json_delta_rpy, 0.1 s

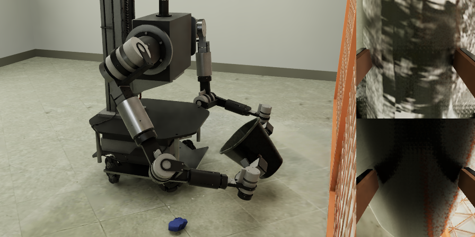R 516 -109 195, -2 100 0, 70 2 72, 64. L 507 85 189, 2 -100 0, 70 1 72, 65. Base. Camera 685 -1771 991, -28 90 -34, 96 30 0

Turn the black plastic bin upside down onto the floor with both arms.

{"right": {"position": {"x": 2.2, "y": -0.5, "z": 1.6}, "rotation": {"roll": 0.2, "pitch": -7.8, "yaw": -0.4}, "grip": 0.83}, "left": {"position": {"x": 3.5, "y": -0.5, "z": 1.7}, "rotation": {"roll": 0.1, "pitch": -7.8, "yaw": -0.4}, "grip": 0.84}}
